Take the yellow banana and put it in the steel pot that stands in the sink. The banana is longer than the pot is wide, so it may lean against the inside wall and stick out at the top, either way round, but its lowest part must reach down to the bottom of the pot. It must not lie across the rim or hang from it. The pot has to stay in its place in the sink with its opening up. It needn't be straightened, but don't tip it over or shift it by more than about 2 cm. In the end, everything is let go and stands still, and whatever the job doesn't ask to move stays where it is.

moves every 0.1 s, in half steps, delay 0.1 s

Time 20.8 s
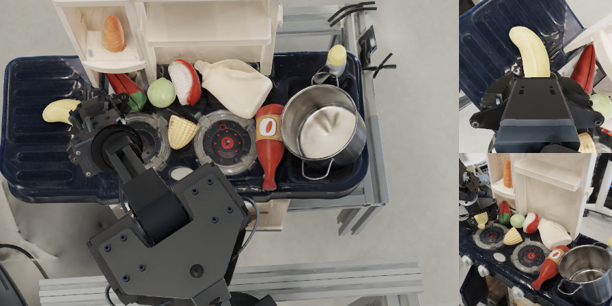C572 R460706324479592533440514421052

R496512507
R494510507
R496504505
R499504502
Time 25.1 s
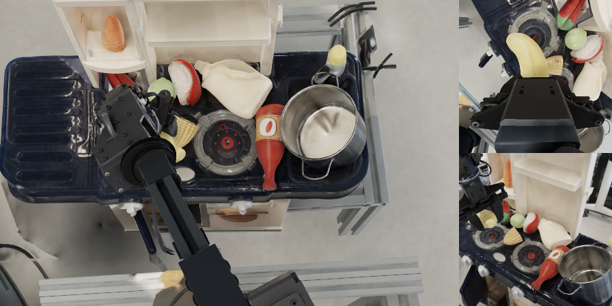C572 R483688313512598514464517408028

R549482504488482471490
R550482506488482469490
R551486504486482469490
R550486506486482471490
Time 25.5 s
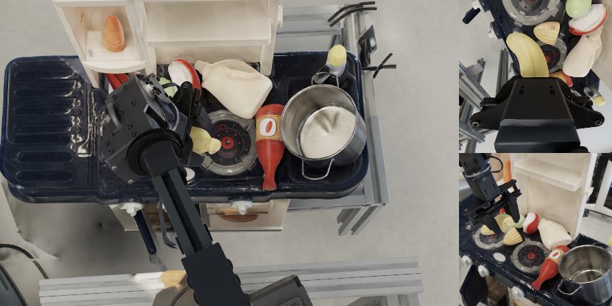C572 R494685313533594508479516404028

R550486506486482471490
R552490509486482471490
R552492509484482470490
R554492509482482470490
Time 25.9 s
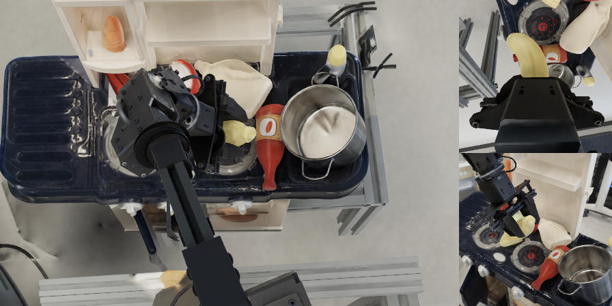C572 R505682314552585506493511401028

R557494511482482470490
R561496512482484470490
R564498515482484470490
R568508516481486474490
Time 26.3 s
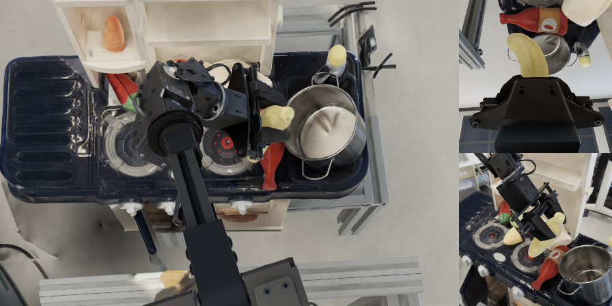C572 R517679317570571507506504400028

R569514522481488478490
R553514520486492485490
R536536519491496495490
R527552522494496500490
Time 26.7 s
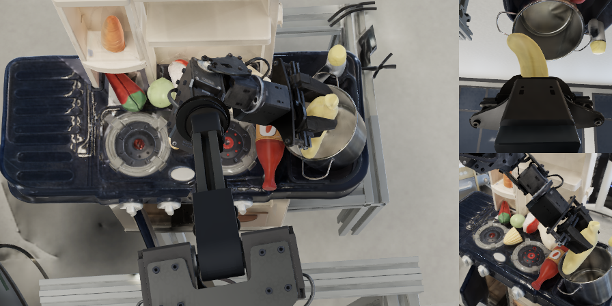C572 R529681321580560505511493401028

R524552517
R516530511
R509528505
R504532501
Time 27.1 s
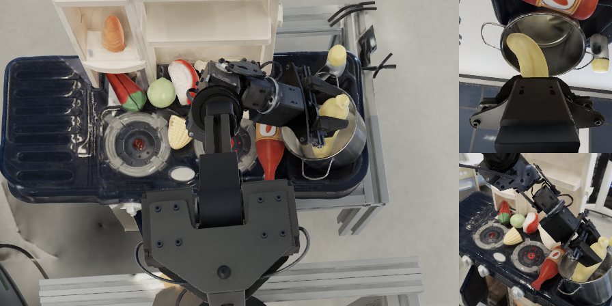C572 R533689323580559504513490401028

R504532501
R504528501
R502522499
R502520499
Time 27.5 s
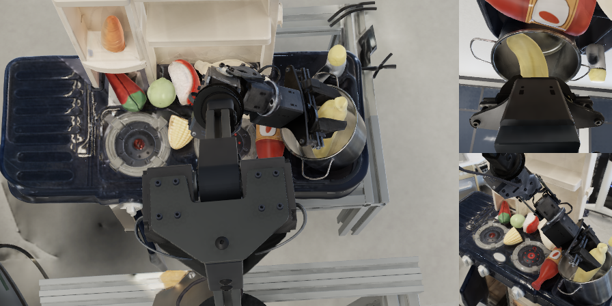C572 R533693324580559505513491401028

R504520499
R502520499
R502520499
R502520501
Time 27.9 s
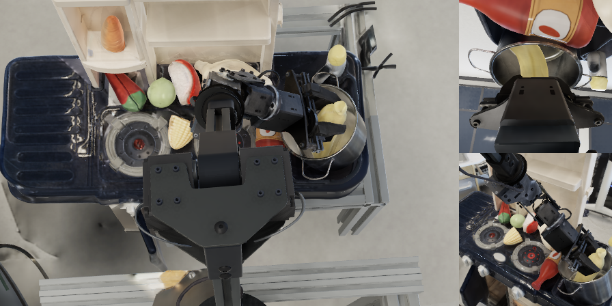C572 R533696324580559505513491401028

R502514499
R502508499
R502506501
R502506501
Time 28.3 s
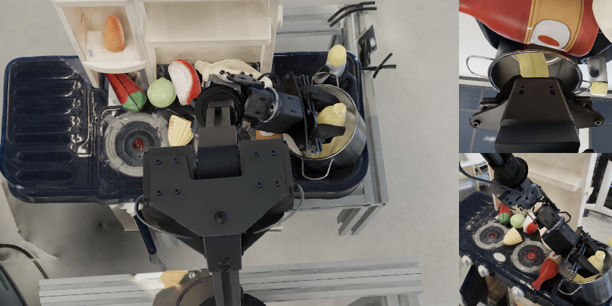C572 R533697324580559505513490401028

R502506499
R502504499
hold
hold
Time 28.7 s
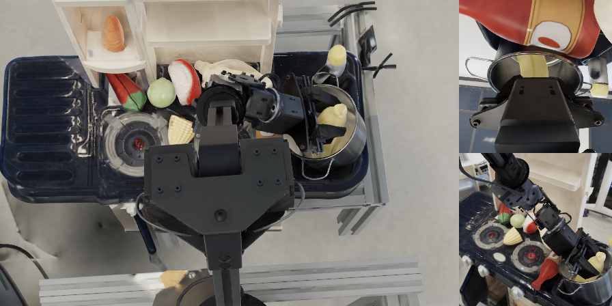C572 R534698324580560505513490401028

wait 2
R500500500502500501514
R500500500500500500514
R500500500500500500511
hold
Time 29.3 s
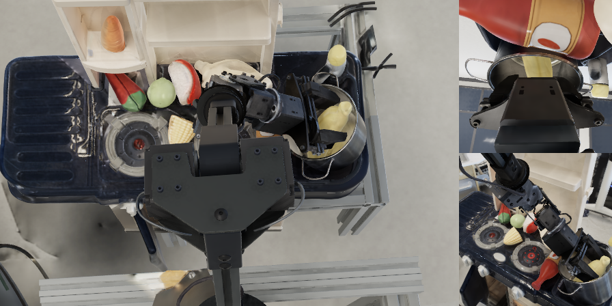C572 R534698324580560505513491401040

hold
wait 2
R490482499
R480466496
R471450485
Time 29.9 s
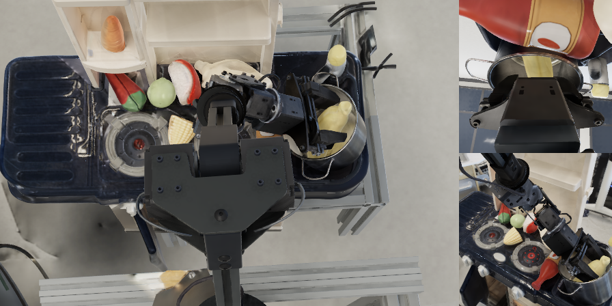C572 R533697324580560504512492401041

R464436479
R464434467
R465436454
R480464469
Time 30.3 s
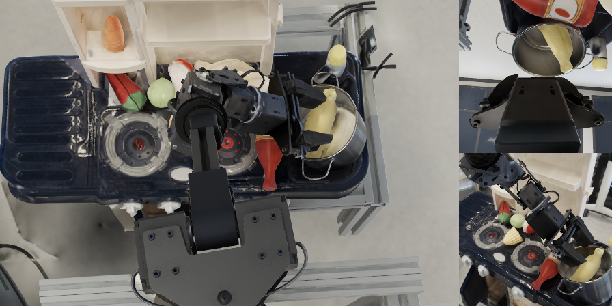C572 R527685318580560504511492401041

R492488491
R497500497
R497500495
R497500495
R497500495
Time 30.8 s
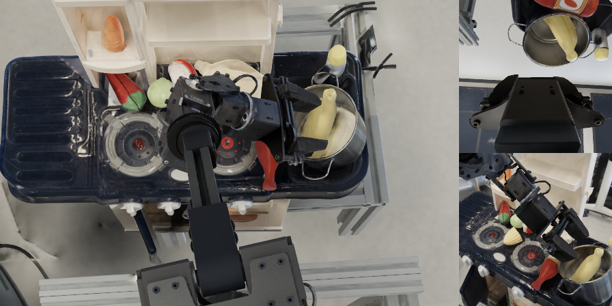C572 R525681316580560506511494401041

hold
hold
hold
hold
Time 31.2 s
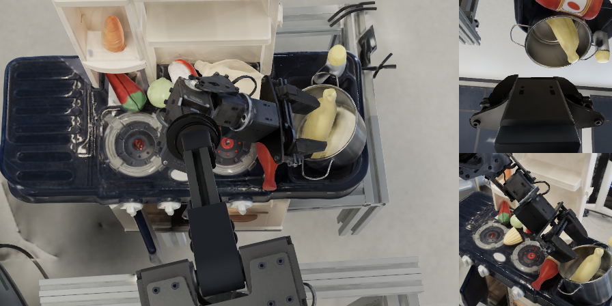C572 R525682316580560505512492401041

hold
hold
hold
hold
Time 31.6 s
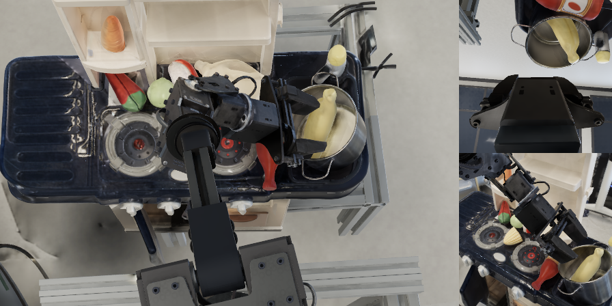C572 R525682316580560505512492401041

hold
hold
hold
hold
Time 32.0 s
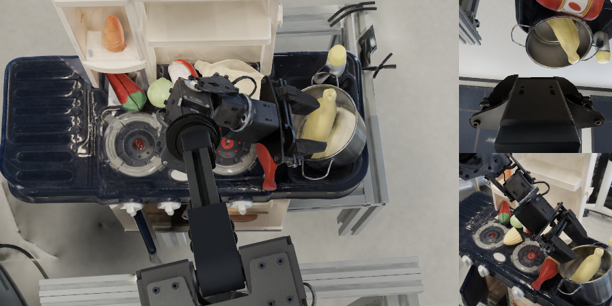C572 R525682316580560505512492401041

hold
hold
hold
hold
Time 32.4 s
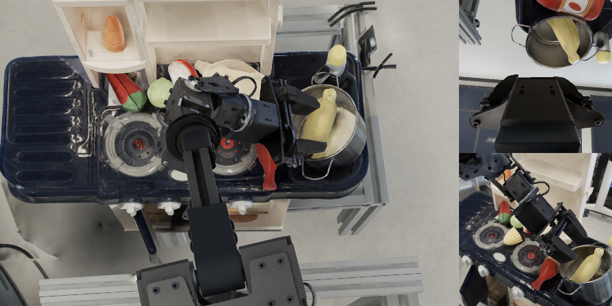C572 R525682316580560505512492401041

done
